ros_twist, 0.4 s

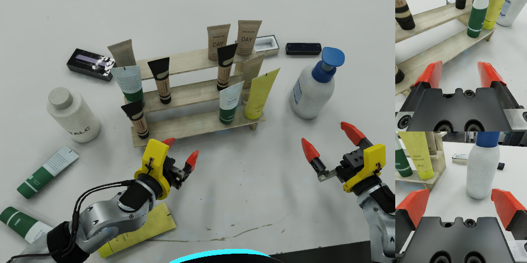R 293 -261 89, 95 27 -18, 27 -96 -1, 87. L 302 21 80, 72 -57 -40, -59 -80 10, 50. Camera 83 20 639, 41 -5 -91, -12 -99 0

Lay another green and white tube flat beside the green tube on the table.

right_twist: {linear: {x: 0.000, y: 0.000, z: 0.000}, angular: {x: 0.00, y: 0.00, z: 0.00}}
right_gripper: {position: 0.087}
left_twist: {linear: {x: 0.030, y: -0.167, z: 0.008}, angular: {x: -0.14, y: -0.68, z: 0.69}}
left_gripper: {position: 0.049}
